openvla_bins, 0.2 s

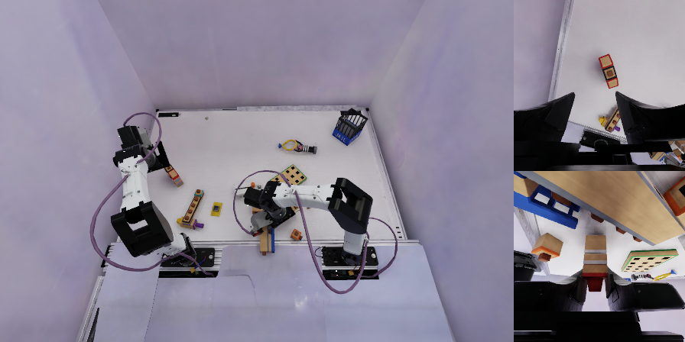R 127 164 952, 24 40 88, -50 -73 47, 31. L -401 -12 930, -20 -2 98, 92 -34 18, 81. Camera 953, -2 -51 -86

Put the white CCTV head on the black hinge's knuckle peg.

130 118 113 130 127 137 0 141 126 132 127 137 144 254
